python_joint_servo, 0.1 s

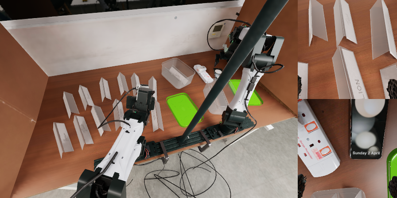R joints -29 121 109 -71 0 -2, 388 -459 130, 12 -6 -99, -45 -89 0, 90. L joints -30 37 18 -17 -20 -3, 242 171 135, 82 -9 -56, -21 -97 -16, 90. Camera -168 234 667, 59 -16 -79, -26 -96 0
right.servo_j([-0.504, 2.109, 1.905, -1.235, -0.002, -0.030])
right.gripper.move(0.090)
left.servo_j([-0.515, 0.654, 0.312, -0.295, -0.342, -0.051])
left.gripper.move(0.090)

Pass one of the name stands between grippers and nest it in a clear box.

right.servo_j([-0.469, 1.919, 1.728, -1.164, 0.006, 0.015])
left.servo_j([-0.559, 0.774, 0.420, -0.363, -0.366, -0.149])
